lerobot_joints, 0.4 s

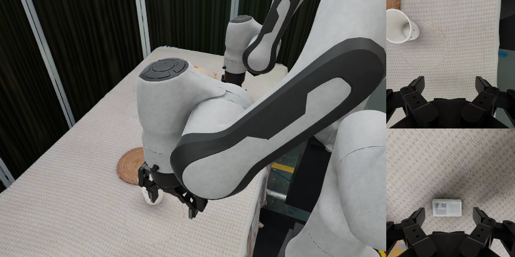R joints -9 6 9 -160 -3 165 88, 377 -241 38, -1 0 -100, -77 64 0, 80. L joints 7 -25 10 -164 7 139 57, 327 344 170, 0 1 -100, -100 2 0, 85. Camera 147 643 692, 31 -69 -66, -91 -41 1
{"right_j1.pos": -8.6, "right_j2.pos": 6.4, "right_j3.pos": 8.9, "right_j4.pos": -159.5, "right_j5.pos": -3.2, "right_j6.pos": 165.4, "right_j7.pos": 88.3, "right_grip.pos": 94, "left_j1.pos": 7.0, "left_j2.pos": -25.2, "left_j3.pos": 10.1, "left_j4.pos": -164.5, "left_j5.pos": 7.3, "left_j6.pos": 139.3, "left_j7.pos": 56.9, "left_grip.pos": 100}

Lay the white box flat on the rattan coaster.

{"right_j1.pos": -8.0, "right_j2.pos": 8.9, "right_j3.pos": 7.7, "right_j4.pos": -158.8, "right_j5.pos": -5.3, "right_j6.pos": 167.4, "right_j7.pos": 89.7, "right_grip.pos": 94, "left_j1.pos": 7.0, "left_j2.pos": -25.2, "left_j3.pos": 10.1, "left_j4.pos": -164.5, "left_j5.pos": 7.3, "left_j6.pos": 139.3, "left_j7.pos": 56.9, "left_grip.pos": 100}
